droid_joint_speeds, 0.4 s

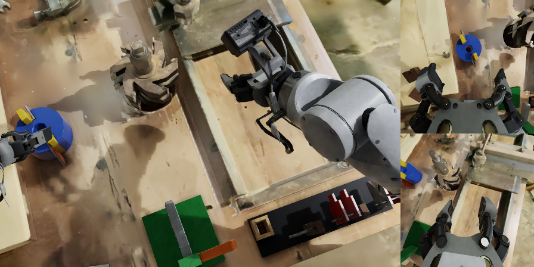R joints -48 -57 58 -118 -53 25 73, 511 -118 199, 73 30 -61, 36 -93 -2, 60. L joints 49 -45 -70 -107 41 25 -85, 509 298 167, 53 -7 -84, -5 -100 5, 121. Camera 223 42 798, 30 -9 -95, -29 -96 0

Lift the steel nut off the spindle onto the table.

[0.24, -0.17, -0.27, 0.33, 0.08, -0.10, -0.19, 0.50, -0.55, -0.08, 0.60, 0.49, -0.09, 0.25, -0.08, 0.00]
